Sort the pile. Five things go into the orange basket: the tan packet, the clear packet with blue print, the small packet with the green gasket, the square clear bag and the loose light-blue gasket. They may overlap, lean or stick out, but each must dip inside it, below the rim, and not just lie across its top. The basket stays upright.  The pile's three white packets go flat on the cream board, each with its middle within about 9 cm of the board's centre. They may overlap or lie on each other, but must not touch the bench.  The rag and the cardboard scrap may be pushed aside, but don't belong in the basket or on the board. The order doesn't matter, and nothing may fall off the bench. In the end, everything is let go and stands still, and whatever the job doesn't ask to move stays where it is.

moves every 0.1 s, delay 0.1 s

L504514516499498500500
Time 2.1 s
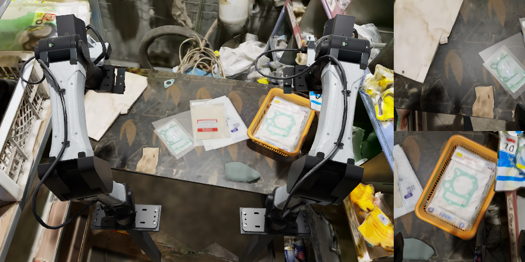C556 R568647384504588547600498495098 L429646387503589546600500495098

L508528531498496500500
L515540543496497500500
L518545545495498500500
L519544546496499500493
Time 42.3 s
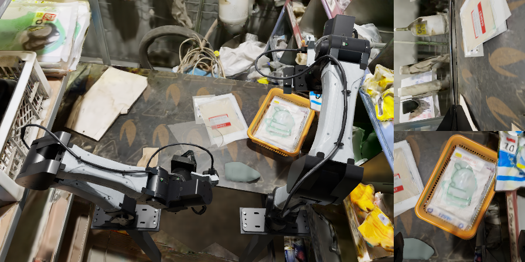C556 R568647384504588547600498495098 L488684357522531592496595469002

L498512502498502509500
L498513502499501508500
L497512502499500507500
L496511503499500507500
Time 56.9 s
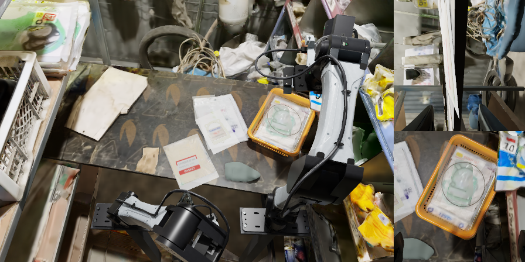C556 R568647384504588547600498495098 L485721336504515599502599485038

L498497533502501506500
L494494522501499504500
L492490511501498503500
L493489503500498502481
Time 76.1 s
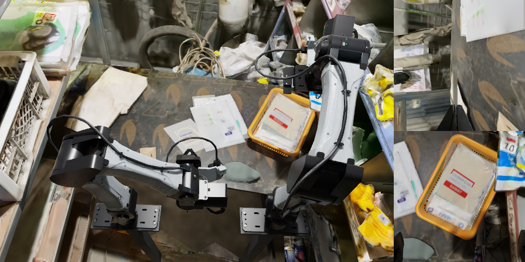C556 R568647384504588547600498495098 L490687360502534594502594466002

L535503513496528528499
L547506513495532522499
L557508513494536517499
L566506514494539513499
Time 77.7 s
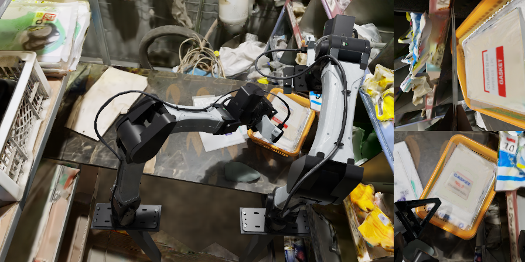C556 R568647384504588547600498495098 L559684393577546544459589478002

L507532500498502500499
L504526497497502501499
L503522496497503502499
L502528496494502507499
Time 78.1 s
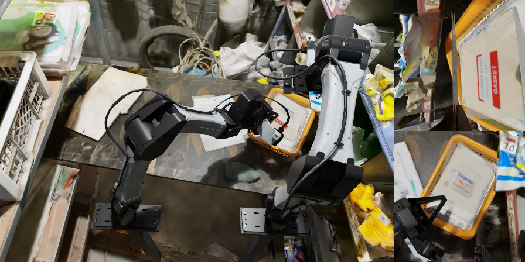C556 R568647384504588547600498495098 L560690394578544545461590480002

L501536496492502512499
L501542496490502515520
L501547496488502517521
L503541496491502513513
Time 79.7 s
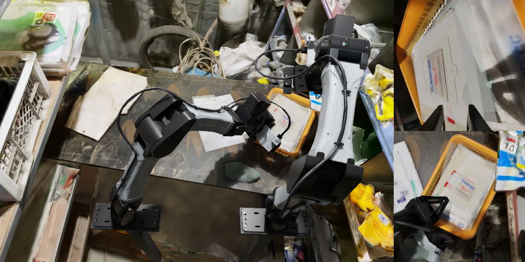C556 R568647384504588547600498495098 L559704393568564537444577470021

hold
hold
L490496494
L480492489500501500500
L469485484499500500500
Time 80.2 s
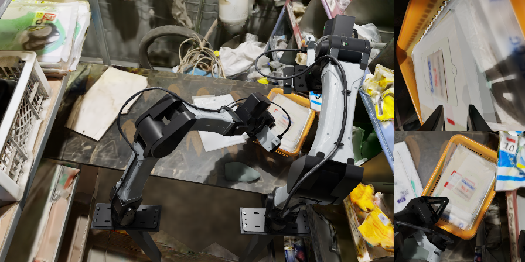C556 R568647384504588547600498495098 L559705392567565536443576470021

L464472483500499498500
L460462494496488493500
L455463504491477491500
L455481513483462488500
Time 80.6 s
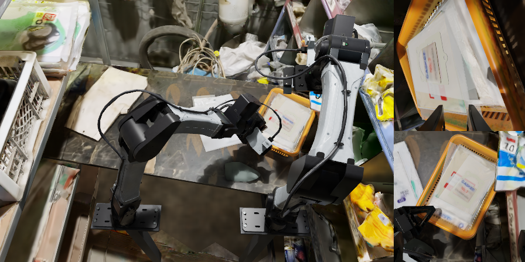C556 R568647384504588547600498495098 L549699388567565536445576466021

L457497520478451485500
L459509521476447484500
L460512522476446484500
L461510521477447483507
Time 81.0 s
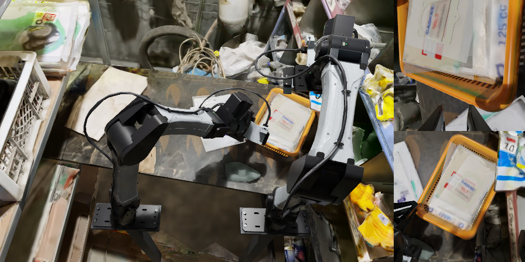C556 R568647384504588547600498495098 L541697391559566546469572438021

L462510520478448483506
L465511519480452484507
L469510519482455486505
L475508518484460487508
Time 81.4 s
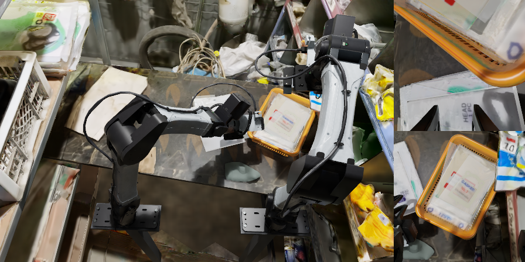C556 R568647384504588547600498495098 L530703395541574554516552416030

L480505518487464488506
L479505519485459486507
L477507520483454484505
L475509522481450483510
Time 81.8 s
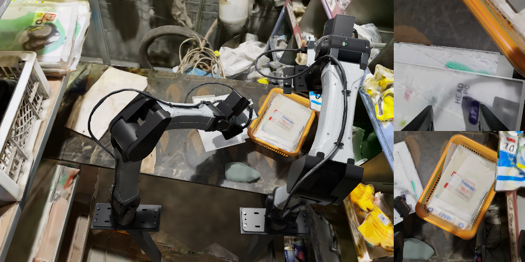C556 R568647384504588547600498495098 L524707399528581551549533419040

L475509522481449483508
L477509521481450484513
L479510519481452484510
L482515517484459487515
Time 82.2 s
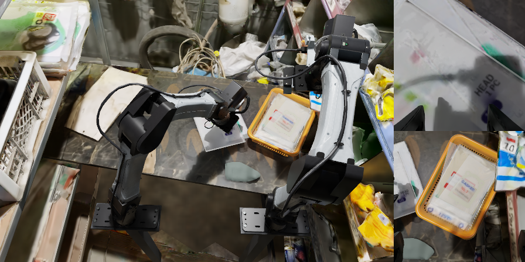C556 R568647384504588547600498495098 L516711404514590541584511447055

L483519515487466490511
L487523511493480495512
L491523507498492499508
L495514505
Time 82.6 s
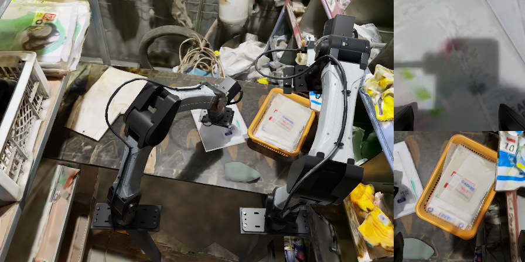C556 R568647384504588547600498495098 L512718408510594532597499474073

L493509501
L491508499500499503500
L491508499500499503500
L491508499500499503500
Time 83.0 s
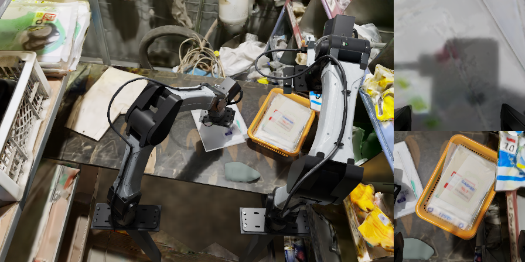C556 R568647384504588547600498495098 L513719409511594533597497474075

L491508498499499503500
L491507498499499503500
L491507498499499503500
L492507498499499503500
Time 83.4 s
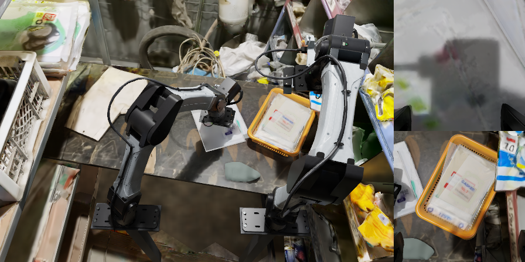C556 R568647384504588547600498495098 L513719409511593534597498474075

L492507498499499503500
L492507497498499503500
L492507497498499503500
L492507497498499502500
L492507497498499502500
L493507497498499502500
L493506497498499502500
L493506497498499502500
L493506497498499502500
L485507487498503503500
L477507477498508503500
L470507467497510503500
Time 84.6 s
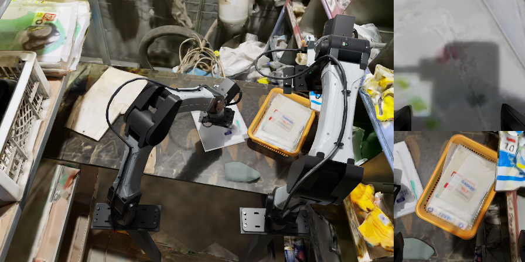C556 R568647384504588547600498495098 L511719409512593536596498473075

L470507463496511502500
L474507460496511502500
L477506458496511501500
L479506456495512501500
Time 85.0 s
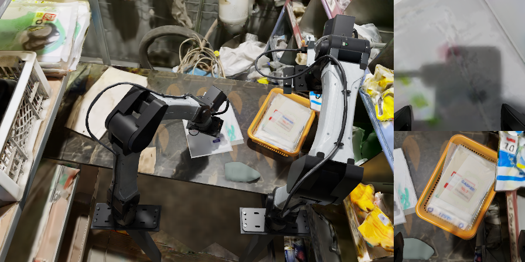C556 R568647384504588547600498495098 L501719400513592536594501465075

L480506455495512501500
L482506455496512501500
L483507454496512501500
L485507453496512501500
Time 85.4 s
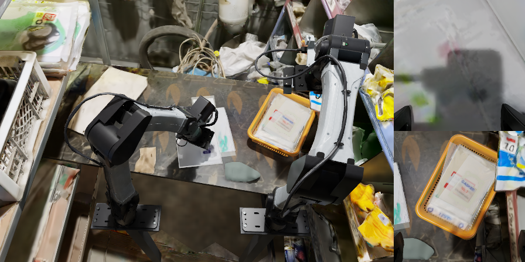C556 R568647384504588547600498495098 L492719389515593535591501458075

L487507451496512501500
L490506449496513501500
L491507448496513501500
L491507450496513501500
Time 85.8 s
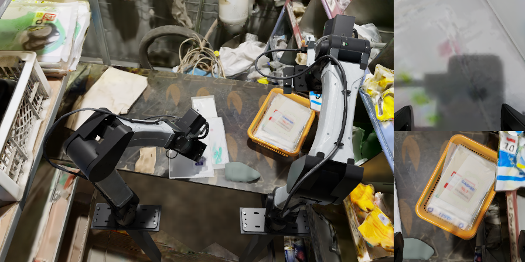C556 R568647384504588547600498495098 L487720377518592534587500451075

L490507451496513501500
L490493469506507499500
L489480486517503497500
L489465494531501506500
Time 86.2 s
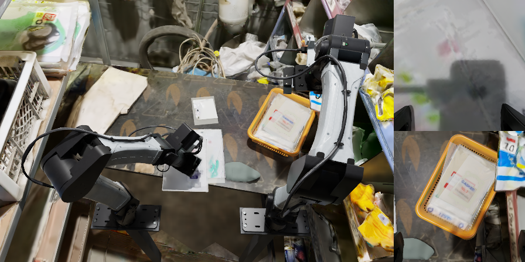C556 R568647384504588547600498495098 L483720365522591535583501444075

L490452499543499516500
L501447495547500519491
L505448491547499518491
L514453483542502514485
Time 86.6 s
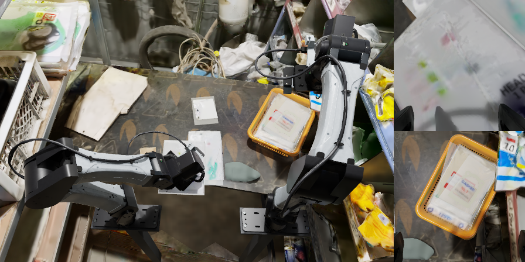C556 R568647384504588547600498495098 L478713357508579561569539440069

L527455477538505508489
L530468466531508507486
L529482457525510509491
L525497451520512512489
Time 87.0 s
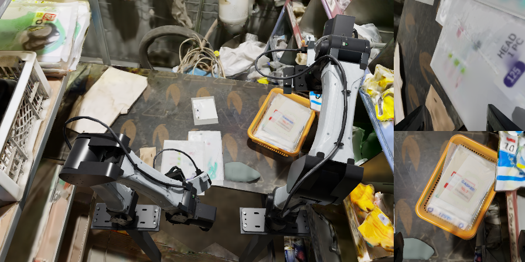C556 R568647384504588547600498495098 L478707347494552585534581453050

L521509447517512514493
L518521457516508506493
L514531468514504497500
L510534480512502496500
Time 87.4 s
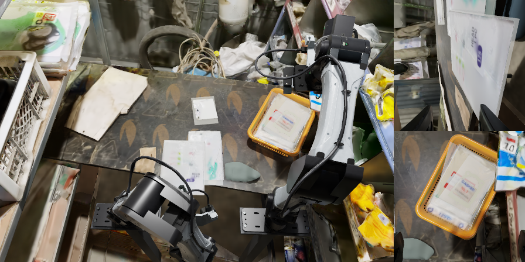C556 R568647384504588547600498495098 L482710334498526596501596474039

L509534485511502500500
L509522488505502498500
L508510490501501495500
L509502490498501492500
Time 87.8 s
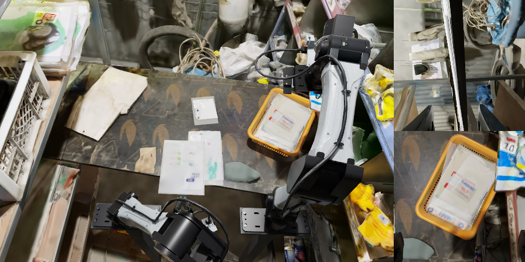C556 R568647384504588547600498495098 L481720332498512599493599488038

L510501490497501492500
L509501490497501493500
L509501490497501493500
L507500492498501495500
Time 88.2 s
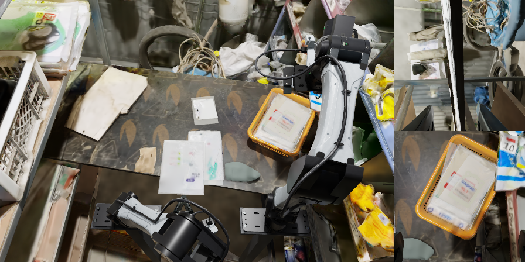C556 R568647384504588547600498495098 L483720331499513599496599487038

L504500495498500496500
L502499497
L501499498
hold
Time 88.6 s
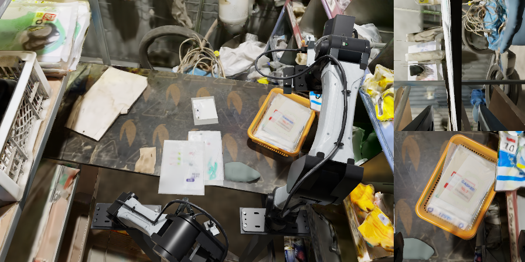C556 R568647384504588547600498495098 L484721330500514599499599486038

hold
hold
hold
hold
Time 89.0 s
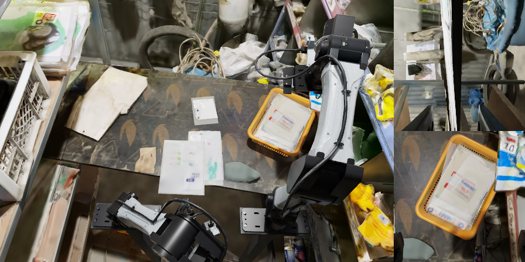C556 R568647384504588547600498495098 L484720330500515599500599485038

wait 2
L499500513501497501500
L499499526501493501500
L496499537501489501500
L493499543501488502500
L493494528501492503500
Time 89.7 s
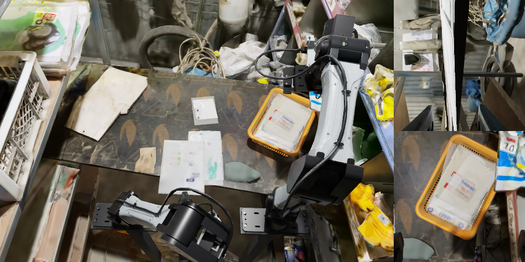C556 R568647384504588547600498495098 L483721337489515598504599485038

L494490514501497503500
L497487504501500502481
L497486503501501502481
L498475504501502504473
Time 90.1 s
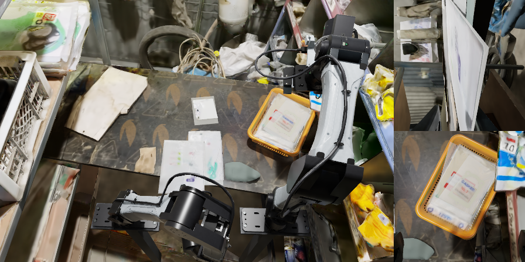C556 R568647384504588547600498495098 L482718341482516597505599485024

L499463504501503505481
L500451514498505509500
L501447524494507512500
L498444537491509521500
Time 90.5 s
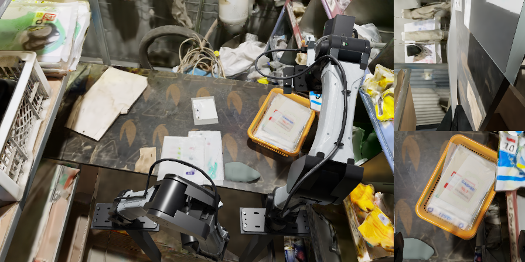C556 R568647384504588547600498495098 L482705342483518597504598483002

L496444544489511530500
L492453542491505513499
L490460537494499496499
L491477524498498497499
